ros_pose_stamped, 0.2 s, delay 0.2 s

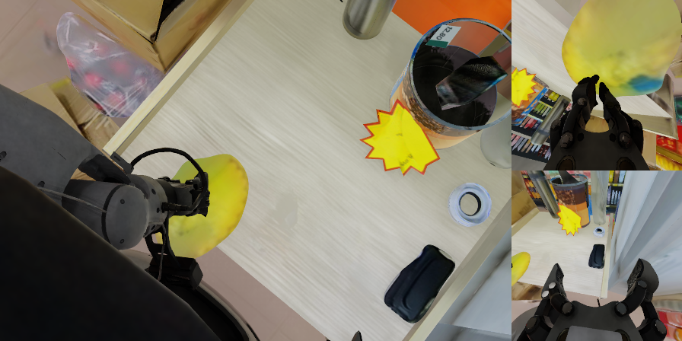R 252 -244 143, 96 14 -26, 15 -99 2, 121. L 257 104 11, 42 -18 -89, -49 78 -39, 0. Camera 210 -40 1023, 12 10 -99, 63 -78 0
right_pose: {position: {x: 0.2519, y: -0.2442, z: 0.1430}, orientation: {x: -0.790, y: -0.062, z: -0.608, w: 0.038}}
right_gripper: {position: 0.1206}
left_pose: {position: {x: 0.2568, y: 0.1044, z: 0.0110}, orientation: {x: -0.293, y: 0.926, z: -0.154, w: 0.180}}
left_gripper: {position: 0.0000}

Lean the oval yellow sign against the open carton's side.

left_pose: {position: {x: 0.2411, y: 0.1019, z: 0.0086}, orientation: {x: -0.290, y: 0.930, z: -0.148, w: 0.169}}
